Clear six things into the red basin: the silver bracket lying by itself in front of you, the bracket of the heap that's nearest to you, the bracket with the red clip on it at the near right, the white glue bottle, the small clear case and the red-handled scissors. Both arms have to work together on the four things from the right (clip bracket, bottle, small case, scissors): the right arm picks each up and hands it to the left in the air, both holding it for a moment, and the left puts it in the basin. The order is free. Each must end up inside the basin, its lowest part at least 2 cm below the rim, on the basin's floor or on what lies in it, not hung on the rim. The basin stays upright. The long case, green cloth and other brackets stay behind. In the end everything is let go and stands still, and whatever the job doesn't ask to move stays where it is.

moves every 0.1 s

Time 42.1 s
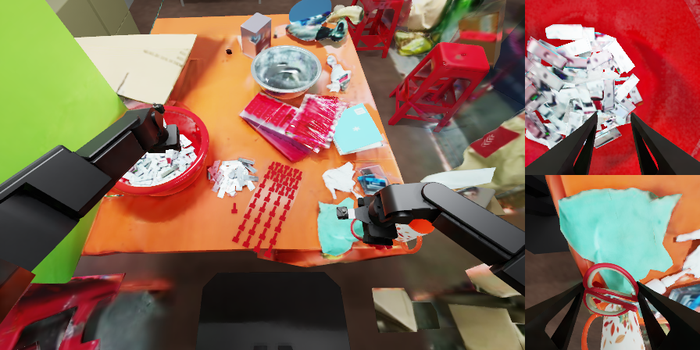C560 R569649291498600497509503600075e623579244 L424640355499597523599498514048e401573273

R468460530503497508490 L507446490515502499500
R452473537502497512490 L520456483513503494500e482507467
R434484537500495517490e471510543 L527465479509503491500e489510470
R427491537498495518490e464511548 L540475474502501482500
R437494536498495514490 L552480470497502475500
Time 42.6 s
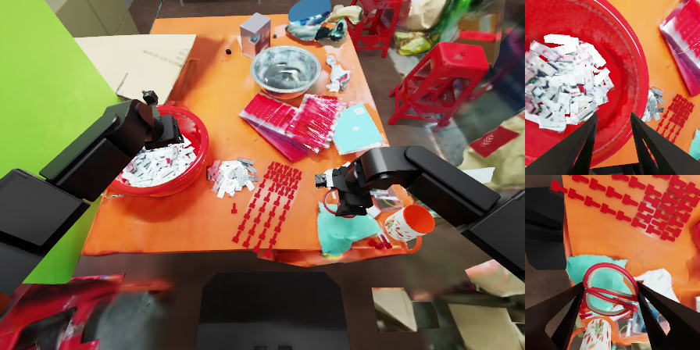C560 R546637307476597497502504600075e614580260 L436623346517593534597478512048e395575262

R439494536497497515490 L553484469496502473500
R435494534496497516490 L558486468495502472500
R435493536497496515490 L560487466494502471500
R436492536497496515490 L559486467494502471500
R437493536497497514490 L550490473495501476500
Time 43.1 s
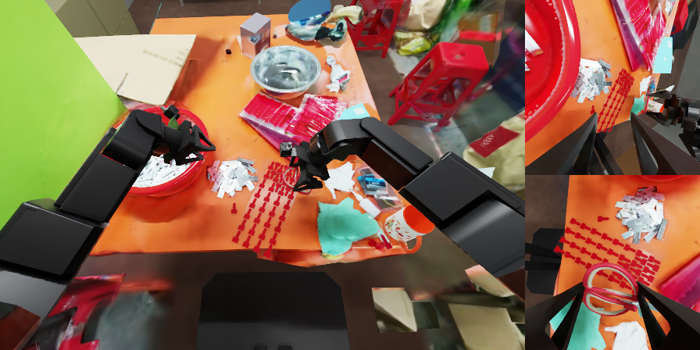C560 R517633322450586490493507599075e595582277 L465617332561576523575436514048e401587253

R438493535497497514490 L544494477495501480500
R446491528497497511490 L536500487497500486500
R454489522497499508490 L531505495499499492500
R462484512498499504490 L522508498499499497500
R463479502499499502490 L516510499
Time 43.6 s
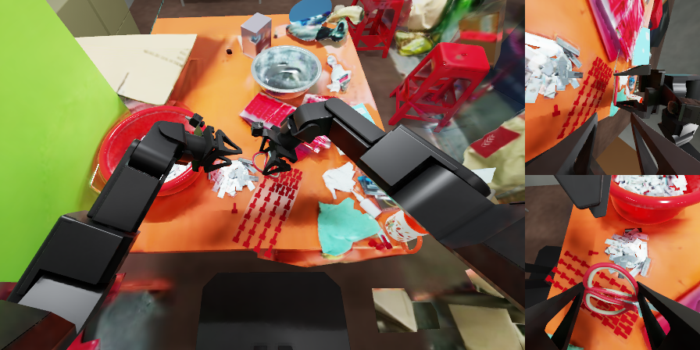C560 R498629332439578485488510599075e578580289 L482615328574564521562423515048e411594251

R464476497 L506510499
R467476495501498503490 L501507498
R471478495502498503490 L498504498
R476482496502498502490 L497504498
R481488496 L497503499
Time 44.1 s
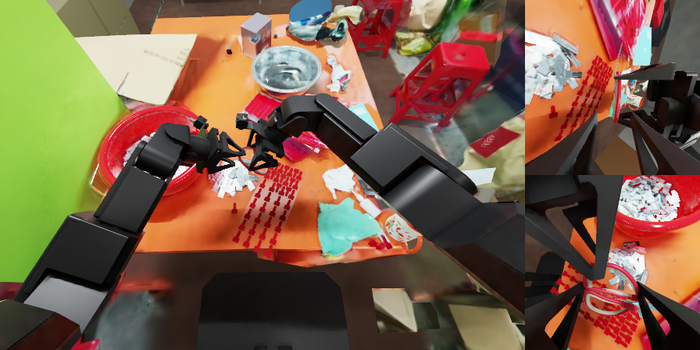C560 R489622331438577485489510599075e574580290 L484617328574564520562423516048e413595251

R485492497 L497503499
R488494498 L498503499
R488494498 L498502499
R488494498 L498502499
R488494498 L498502499
R490495499 L499502499
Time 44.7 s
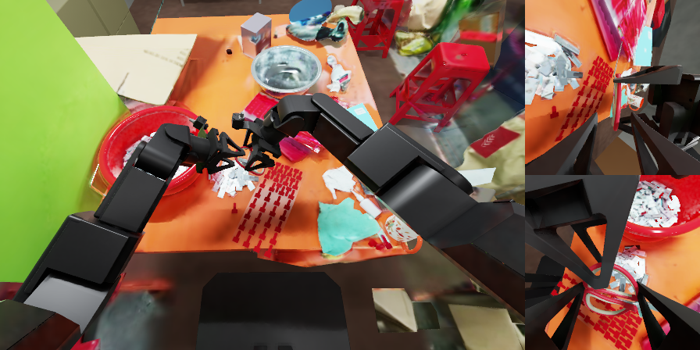C560 R486621330437576485488510599075e573580290 L483617328574565520563424516048e413595251

R495497500
hold
hold
hold
L500499500499500499460
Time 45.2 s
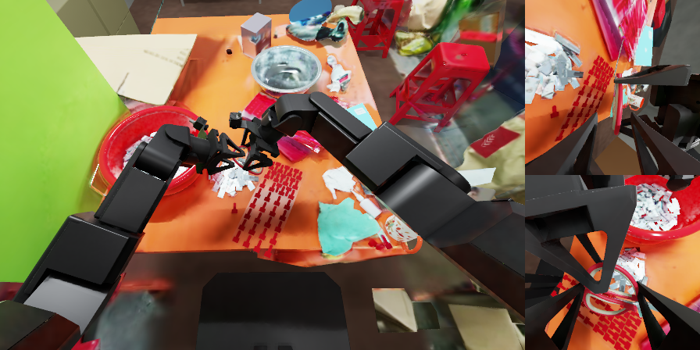C560 R485620330437576485487509599075e572580290 L483618328573565520563424516041e413595251

L500499500499500499460
L500499500500500500466
L500500499500500500487
R501498502 L500500500500500500493
R501499501 L499500500500500500493
L500500500500500500493
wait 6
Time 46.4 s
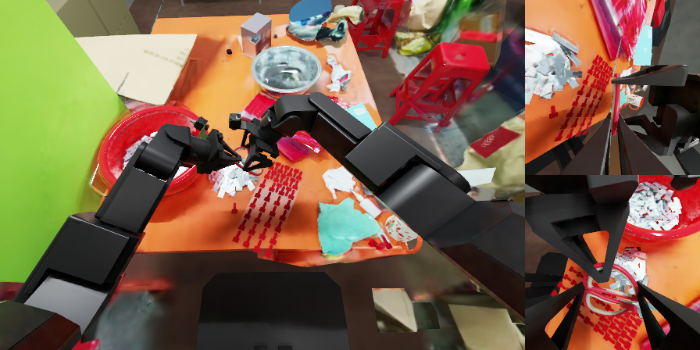C560 R485621330438577484487509599075e572580290 L484618328574564520562423516008e413595251

R500499501499500500522
R500499501500500500522
R500498501500500500520
L500497500500501500495
L501496501501501500494
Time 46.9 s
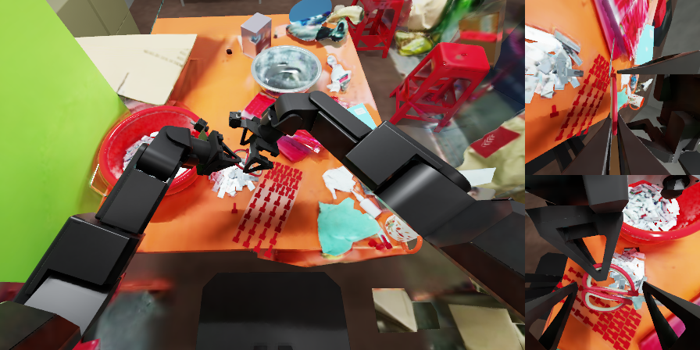C560 R485620330437576485487509599095e572580291 L484619327574565519562424517006e413596251

L500495502501500500494
L500496501
R504495500 L500497501
R509490501 L500498501
R523484504500502498461 L500498501
R537479505501505496461 L500498501
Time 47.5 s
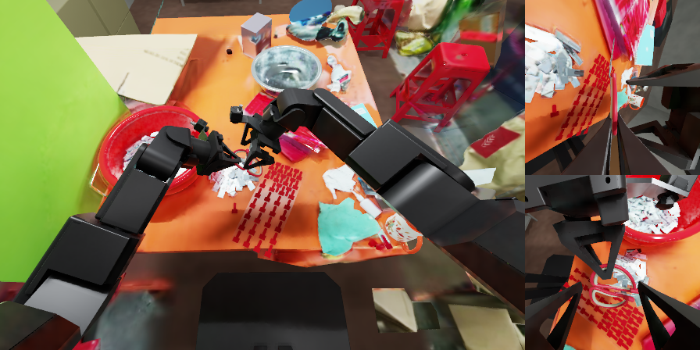C560 R486616329437575482487512598082e573579291 L483619327574565519562424517006e413596251

R555493502501511491475 L493495503500498500494
R560505494500514489500 L487492504500496500494
R563516482497517488500 L469485509501490501494
R566524474495519486500 L456478512501486501494
R568522475495519486500e555495464 L443480515501485501494
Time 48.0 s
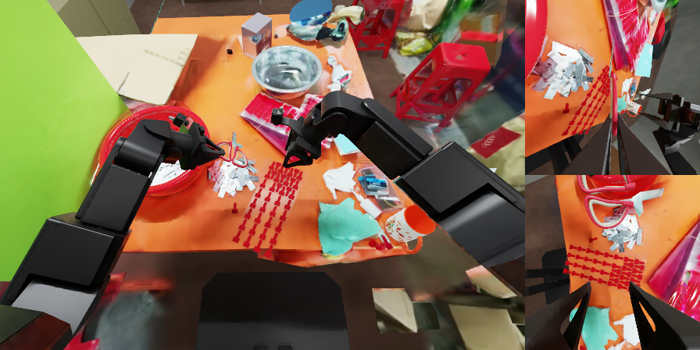C560 R517619328452588497522516596056e596581278 L470614332569566529561425527006e408593249

R568518479496519486500e554486469 L437487515500484501494
R571519478497517483500 L433496516499484501494
R565522474496518485500 L432501517498485501494
R564525471494519486500 L430507518497484501494
R568522476495519485500e537480472 L429506519498484501494e491493496
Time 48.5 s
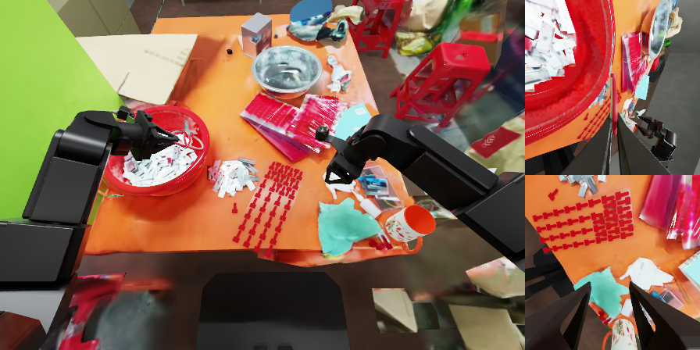C560 R549628320475597503559512580056e615577263 L439611341558568545554427542006e400589245

R570518480496519484500e536473478 L429504519498484501494e493493500
R571519477495517482500 L430503521498484501494
R553521481496514487500 L439507521499486501494
R539528478495510491500 L448513518499488501494
R531533484496507494500e507493493 L466530512498492499494
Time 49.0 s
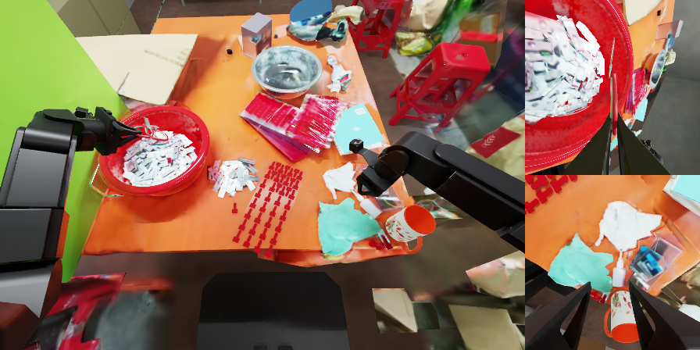C560 R572637315495600503578502562056e625570256 L412616349546569555546428552006e397586247

R531538489497505495500e505494498 L475539511498495499495
R528534488496502494500 L485535507498496499494
R519524494497502496500 L495527504498498498495
R511515493498500498500 L503514502
R507510493 L503504503
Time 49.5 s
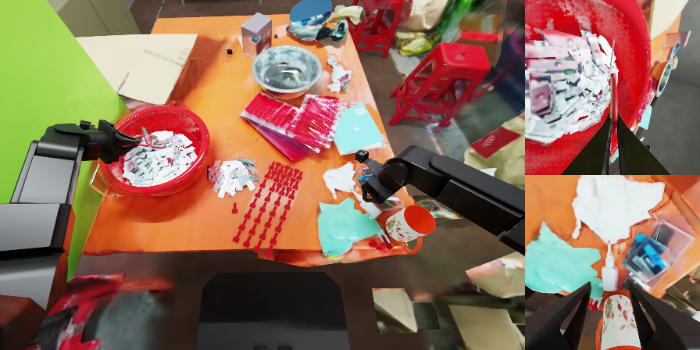C560 R580647314498600501581500559056e626570256 L405627351544570556544429555006e398586249

R504505493 L503499503
R503505493 L504499503
R504505493 L504499502
R504505493 L504499502
R503504494 L503499502
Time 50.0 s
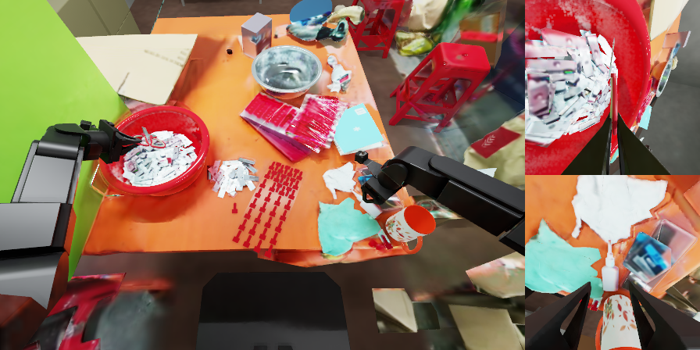C560 R580647314499600501580500559056e626570256 L405627352544570556543429555006e399586249

R502504495 L502499502
R502503495
R501502497
hold
hold
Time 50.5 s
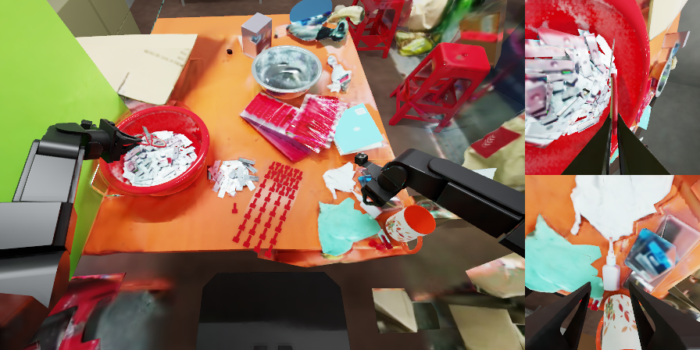C560 R580648312499600500580500559056e626570255 L406627352544570556543428555006e399586250

hold
R501504498 L500506500
R501509496500499500500 L500512500
R500518494 L500518499
R499524495 L500519498
R497521497 L500516498
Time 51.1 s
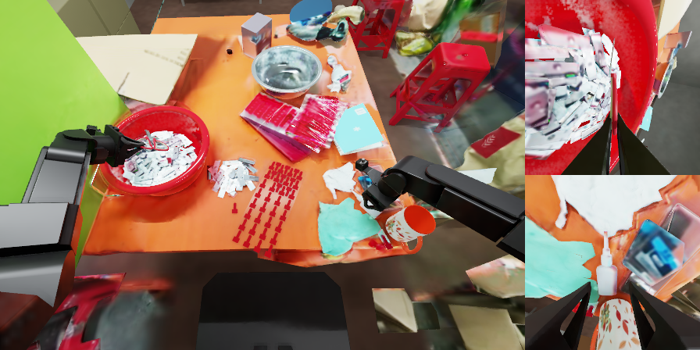C560 R583655311501600501580499560056e625571255 L406633352544569557543428554006e400587250

R492516498 L500514499
R491512500 L500508499
R493511500 L500503499
R492507499
R492503499
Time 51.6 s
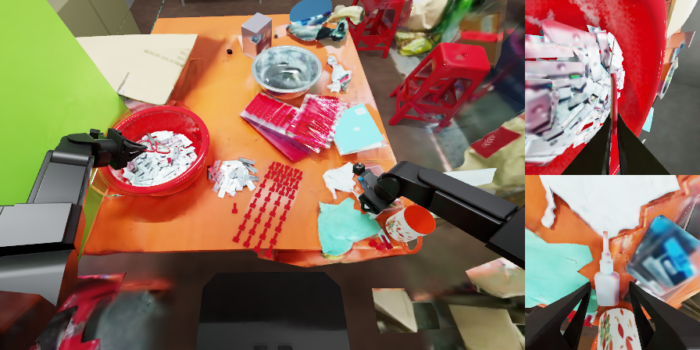C560 R583659311501600500580499560056e623573256 L405636352544569557542428555006e401587250

R492501500
R492501500
R492501500
R492501500
R493501500
R496500500
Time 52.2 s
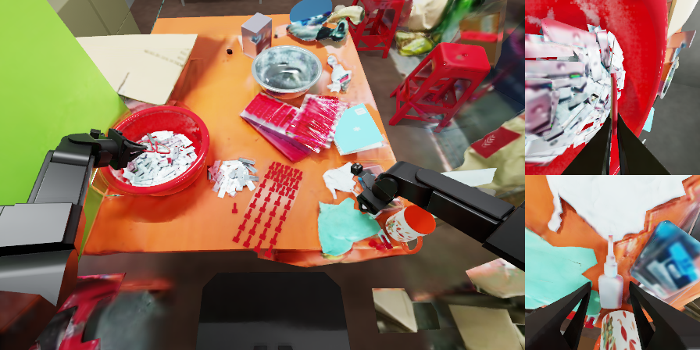C560 R581659311500600500580500560056e622574256 L406636352544570556543428555006e401587250

hold
hold
hold
R500499500500499500460 L500500500500500500539
R500500500500499500460 L500500500500500500539
R500499501500500500460 L500500500500500500531
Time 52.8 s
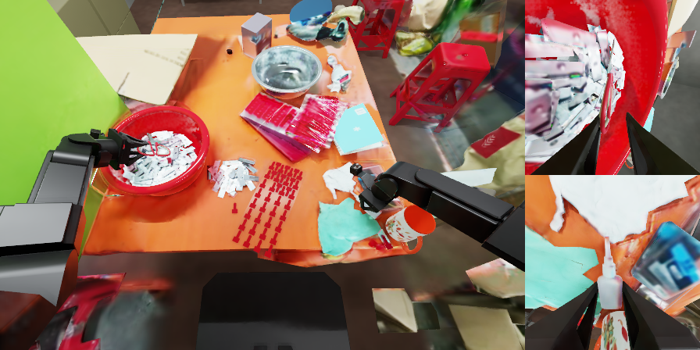C560 R581659311500600500580500561035e622574256 L406636352544570556543428555039e401587250

R500499501500500500466 L500499500500500500510
R500499501500500500466
R500499501500500500466
hold
L498494498
L496487496
